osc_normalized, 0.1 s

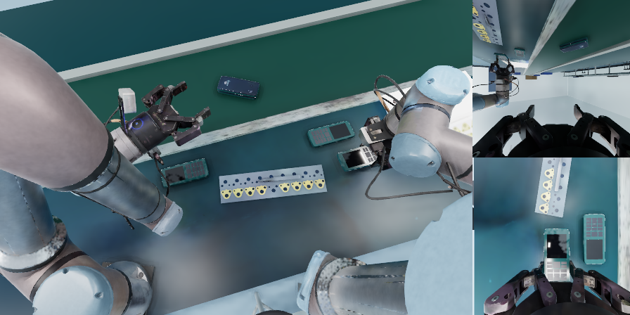R 406 -327 45, 1 0 -100, 94 34 1, 58. L 431 133 244, 69 -72 0, 72 69 -1, 88. Camera 74 -1 748, 39 6 -92, 8 -100 -3

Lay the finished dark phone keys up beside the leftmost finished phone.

[0.000, 0.001, -0.027, 0.000, 0.000, 0.000, 0.51, 0.000, 0.000, 0.000, 0.000, 0.000, 0.000, -1.00]
